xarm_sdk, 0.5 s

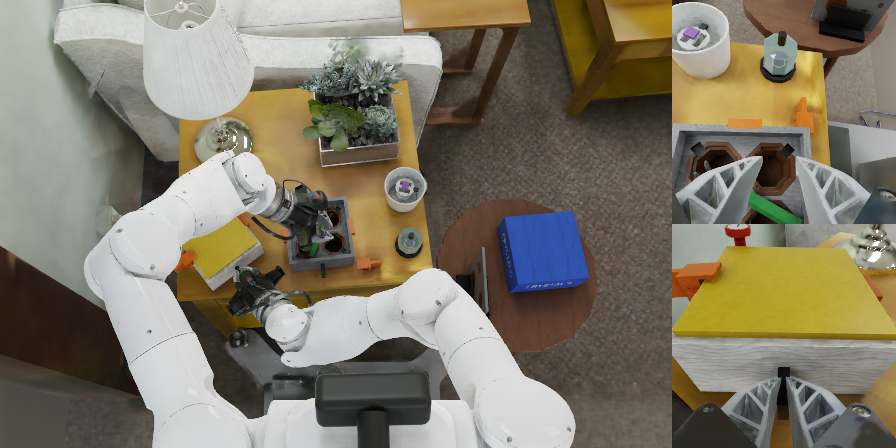R 397 245 38, 65 49 -58, 60 -80 0, 9. L 458 43 138, -6 -58 -81, -99 -8 13, 25. Camera -11 26 1423, 35 0 -94, -4 -100 -1
right.set_servo_cartesian([396.5, 244.7, 37.9, 179.8, -54.9, 37.2])
right.set_gripper_position(70)
left.set_servo_cartesian([457.5, 42.6, 137.6, 171.3, -34.5, -80.7])
left.set_gripper_position(198)

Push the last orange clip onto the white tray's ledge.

right.set_gripper_position(0)
left.set_servo_cartesian([437.9, -19.9, 102.6, 176.0, -32.8, -85.1])
left.set_gripper_position(200)
